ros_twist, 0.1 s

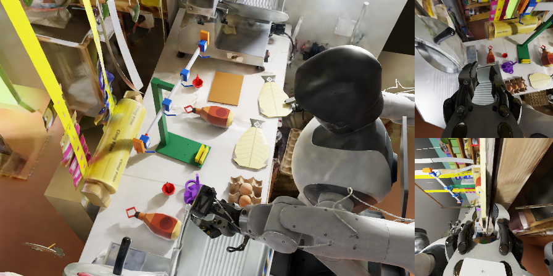R 176 -407 3, 95 32 -1, -1 0 -100, 36. L 352 343 409, 81 -10 -58, -12 -99 0, 23. Camera 239 700 1335, 14 -53 -84, -97 -26 1

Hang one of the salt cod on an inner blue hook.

right_twist: {linear: {x: -0.005, y: -0.001, z: 0.003}, angular: {x: 0.00, y: 0.00, z: 0.00}}
right_gripper: {position: 0.000}
left_twist: {linear: {x: 0.000, y: 0.000, z: 0.000}, angular: {x: 0.00, y: 0.00, z: 0.00}}
left_gripper: {position: 0.024}
